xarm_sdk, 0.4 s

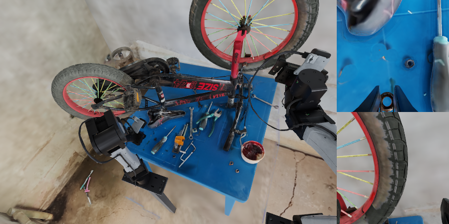R 451 -177 491, 100 2 5, 3 -97 -26, 97. L 218 433 81, 55 -14 -83, -22 -98 3, 14. Camera -149 -37 960, 50 35 -79, 36 -92 -18
right.set_servo_cartesian([450.9, -176.8, 491.2, -78.7, -74.8, -99.8])
right.set_gripper_position(841)
left.set_servo_cartesian([218.1, 433.1, 81.0, 178.1, -34.4, -11.4])
left.set_gripper_position(125)

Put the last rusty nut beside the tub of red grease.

right.set_servo_cartesian([450.9, -176.9, 491.4, -78.3, -74.7, -100.1])
right.set_gripper_position(846)
left.set_servo_cartesian([224.1, 384.7, 74.2, 178.7, -30.6, -8.7])
left.set_gripper_position(0)
